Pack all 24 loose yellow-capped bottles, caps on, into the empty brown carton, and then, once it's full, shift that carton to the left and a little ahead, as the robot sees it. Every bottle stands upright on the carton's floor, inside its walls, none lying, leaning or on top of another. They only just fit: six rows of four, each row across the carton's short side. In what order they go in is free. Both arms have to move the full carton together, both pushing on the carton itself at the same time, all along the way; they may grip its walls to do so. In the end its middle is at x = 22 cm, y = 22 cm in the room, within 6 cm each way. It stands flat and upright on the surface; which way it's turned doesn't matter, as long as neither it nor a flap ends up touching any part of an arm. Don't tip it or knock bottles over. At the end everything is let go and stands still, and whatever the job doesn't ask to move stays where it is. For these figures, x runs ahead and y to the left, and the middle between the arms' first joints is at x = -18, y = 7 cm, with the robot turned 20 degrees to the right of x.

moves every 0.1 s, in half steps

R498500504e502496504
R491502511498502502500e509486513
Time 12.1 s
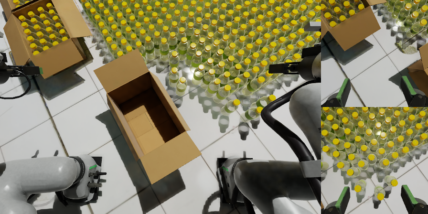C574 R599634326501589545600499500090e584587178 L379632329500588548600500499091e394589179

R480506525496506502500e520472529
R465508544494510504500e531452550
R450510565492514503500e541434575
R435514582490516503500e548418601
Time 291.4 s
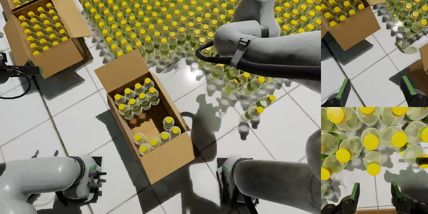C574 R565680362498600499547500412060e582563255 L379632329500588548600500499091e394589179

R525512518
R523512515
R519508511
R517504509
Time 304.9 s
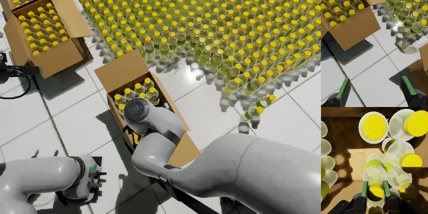C574 R480691282499600499549500413030e568563232 L379632329500588548600500499091e394589179

R498506496
R498504494
R498504496
R500504496
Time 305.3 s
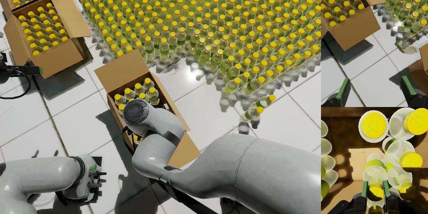C574 R480691281499600500549500413030e568563233 L379632329500588548600500499091e394589179

R500504498
R502504498
R502504498
R502504498500500498514
R502504498500500498508
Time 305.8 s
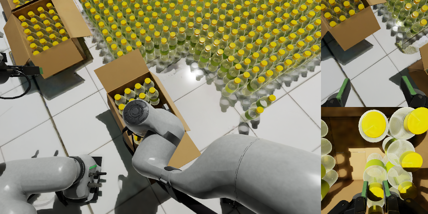C574 R480691281499600500549501413033e568563233 L379632329500588548600500499091e394589179

R502504498500500498508
hold
hold
R502496504
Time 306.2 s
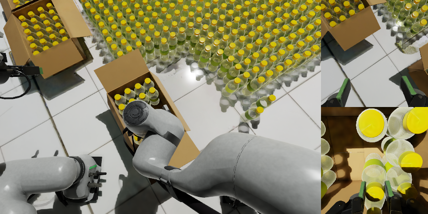C574 R480692281500600500549500413038e568563234 L379632329500588548600500499091e394589179

R502494504
R500494504
R500494504
R500494504
R500494504
R502476504
R504460502
R510430503
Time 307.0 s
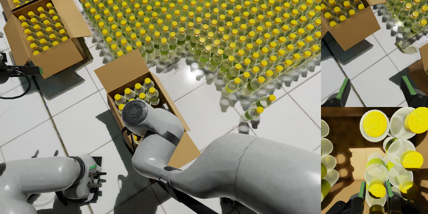C574 R479690282500600501548501412038e569563232 L379632329500588548600500499091e394589179

R514406501
R516398499498498500522
R516402497498496502522
R520430493498496502520
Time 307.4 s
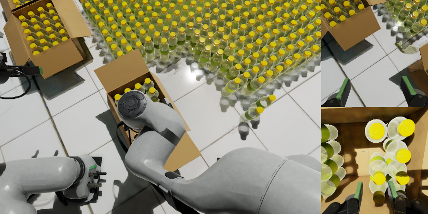C574 R481677284500600502547502412053e572564223 L379632329500588548600500499091e394589179

R522458493496496502510
R519480489494494500500
R515494489492494499500
R511500487492494499500
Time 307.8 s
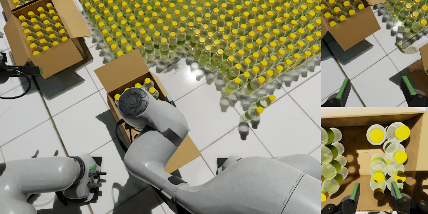C574 R482673285500600503547503412059e574564219 L379632329500588548600500499091e394589179

R507500484492496501500
R507500484492496501500
R507500484492496501500
R507500488494496500500
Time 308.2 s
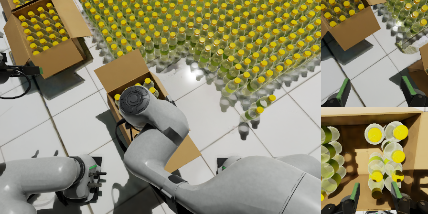C574 R483673284500600500548500412059e574564219 L379632329500588548600500499091e394589179

R506500492
R504502496
hold
hold
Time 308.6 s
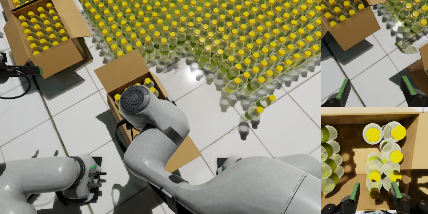C574 R483673283500600499549499413059e574564219 L379632329500588548600500499091e394589179

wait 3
R503498510e502500500
R519494541502500502500e504498506
R545490583e507496516
R580488631504500504500e512492529
R617490672506500502500e515490541
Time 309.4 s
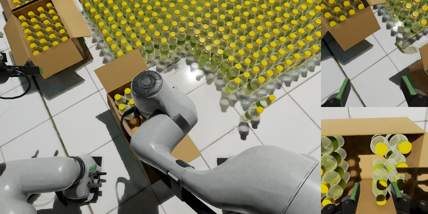C574 R491671294498600499548500412059e576564220 L379632329500588548600500499091e394589179

R656496694508500503500e519488549
R688506700508500501500e525488556
R718518692506500498500e526490560
R658522632e517492549
